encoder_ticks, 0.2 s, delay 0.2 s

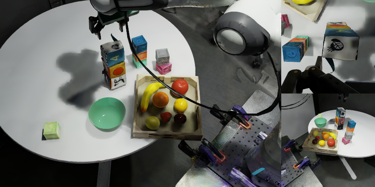R joints 5 34 -1 -78 1 113 26, 719 52 307, 0 0 -100, 37 93 0, 88. Camera 85 590 1110, 37 -42 -83, -75 -66 0
2105,2430,2034,1158,2059,3329,2345,88

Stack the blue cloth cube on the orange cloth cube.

done
